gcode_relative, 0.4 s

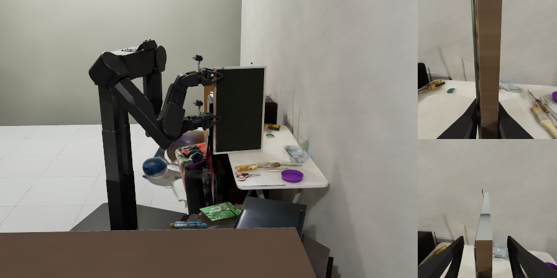R 390 127 515, 85 52 12, 52 -85 0, 54. L 389 128 303, 84 52 12, 52 -85 0, 18. Camera 1000 -1660 884, -33 88 -34, 94 35 0

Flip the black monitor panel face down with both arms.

T1 G91 G1 X-0.3 Y-0.6 Z-1.7 A-0.3 B0.4 C0.0 S0.0
T2 G91 G1 X0.4 Y-0.2 Z-0.2 A0.1 B0.0 C-0.1 S0.0
